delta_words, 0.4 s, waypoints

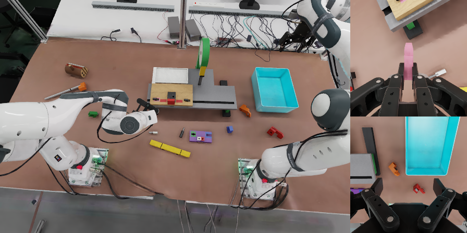R 593 686 674, 0 100 -8, 100 0 -4, 88. L -168 930 411, 1 88 48, 87 23 -44, 12. Camera 1113, 1 91 41, 100 -1 0

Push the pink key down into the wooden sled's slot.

R right 0 open 1 L right 18 up 48 tipaway 12 cw 27 tipleft 17 close 12
